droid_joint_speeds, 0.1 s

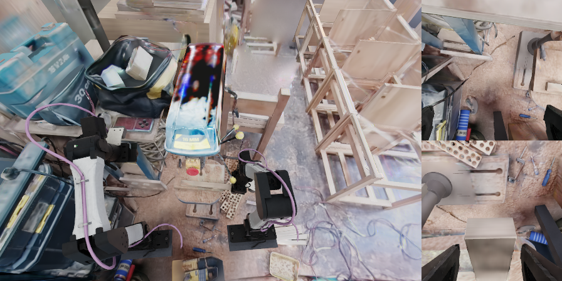R joints 1 89 35 -34 -16 101, 215 -179 473, 2 27 -96, -99 17 2, 51. L joints 12 75 89 -79 6 12, 277 270 763, 44 -1 -90, -2 -100 0, 90. Camera -108 -44 1403, 55 -3 -83, -7 -100 0

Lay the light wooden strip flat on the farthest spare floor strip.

[0.00, 0.01, 0.02, -0.02, -0.01, -0.01, 0.48, 0.00, 0.00, 0.00, 0.00, 0.00, 0.00, 0.00]
